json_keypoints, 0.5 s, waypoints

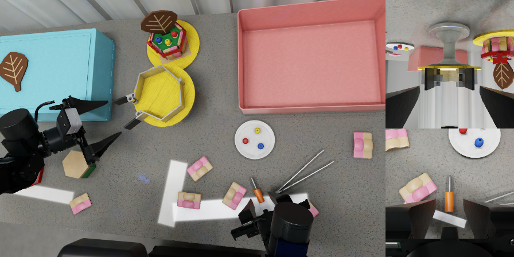R 246 -231 43, 43 20 -88, 42 -91 0, 41. L 423 119 134, 44 -81 -37, 88 48 0, 83. Camera 322 -210 726, 13 21 -97, 3 -98 -21
{"right": {"points": [194.4, -255.6, 148.1, 233.3, -203.8, 42.6, 259.1, -259.0, 42.6]}, "left": {"points": [369.6, 216.4, 179.0, 467.9, 143.2, 134.2, 377.5, 94.1, 134.1]}}

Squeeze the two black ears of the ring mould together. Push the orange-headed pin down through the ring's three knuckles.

{"right": {"points": [191.6, -255.4, 133.1, 230.2, -203.9, 27.4, 256.0, -258.3, 27.4]}, "left": {"points": [375.1, 207.0, 170.1, 473.8, 134.0, 125.3, 382.6, 84.5, 125.3]}}
